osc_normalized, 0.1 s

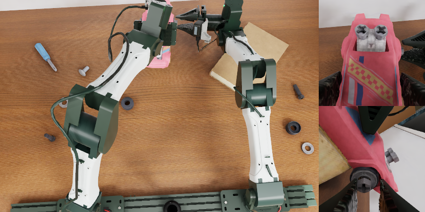R 600 -60 107, 11 99 -2, 52 -4 85, 33. L 547 20 146, 71 -9 -70, -13 -99 0, 84. Camera 16 28 886, 33 -1 -94, -5 -100 -1

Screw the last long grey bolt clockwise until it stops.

[0.001, 0.000, -0.005, 0.000, 0.000, 0.000, 0.28, 0.000, 0.000, 0.000, 0.000, 0.000, 0.000, -0.58]
